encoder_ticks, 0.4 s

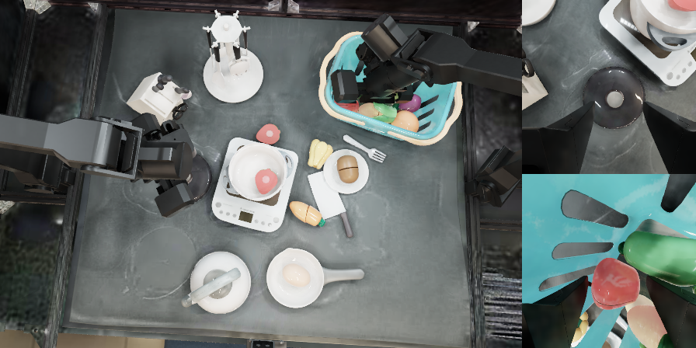R joints -43 92 55 -33 -15 42, 183 -173 47, 1 42 -91, 18 -90 -41, 59. L joints -1 78 58 -55 -9 -31, 8 185 108, 14 -27 -95, -88 -47 0, 48. Camera -169 13 908, 21 1 -98, 3 -100 0
1561,3092,2671,1669,1877,2530,59,2034,2931,2711,1417,1943,1698,48

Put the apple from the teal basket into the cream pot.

1562,3101,2669,1676,1874,2529,59,2034,2931,2710,1417,1943,1698,48
